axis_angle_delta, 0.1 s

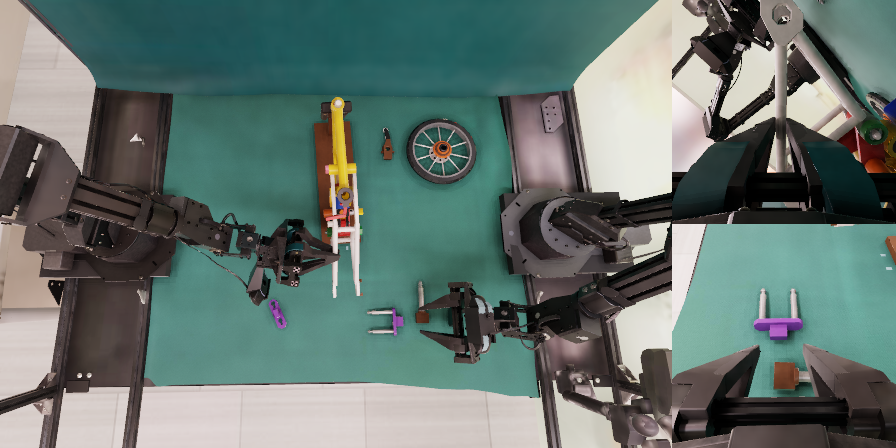R -187 -172 53, -1 81 -58, 100 1 0, 38. L -64 19 149, -12 -98 -18, 70 4 -71, 7. Camera -150 25 793, 22 -2 -97, 0 -100 2

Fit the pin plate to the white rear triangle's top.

right position: -0.3 0.1 0.1; rotation: 0.24 0.33 0.91 0.5; gripper: 3.8
left position: 0.0 0.0 0.0; gripper: 0.0
